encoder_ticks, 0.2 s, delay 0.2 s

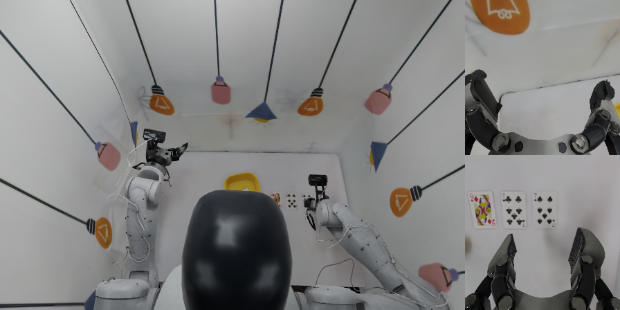R joints -73 -17 59 -117 -20 35 48, 407 -350 115, 50 -1 -86, 0 -100 2, 75. L joints 72 -83 -92 -117 76 -6 -54, 557 236 335, 94 -16 -29, -17 -99 -1, 120. Camera 26 -8 1228, 47 1 -88, 3 -100 1
1214,1850,2723,721,1816,2452,2593,75,2862,1102,1003,713,2915,1979,1429,120

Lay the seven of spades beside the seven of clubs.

1181,1891,2753,692,1862,2456,2577,75,2862,1102,1003,713,2915,1979,1429,120
